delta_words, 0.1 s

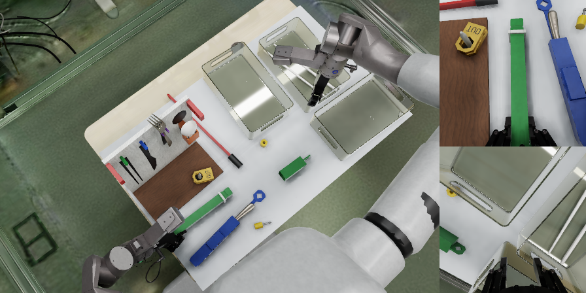R 263 1092 498, -5 100 -9, 33 10 94, 38. L -112 1187 142, 52 76 38, 60 -1 -80, 23. Camera 1206, 0 95 31, 100 0 0

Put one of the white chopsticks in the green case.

R right 8 up 1 away 19 cw 5 tipright 2 open 1 L tipaway 0 close 23
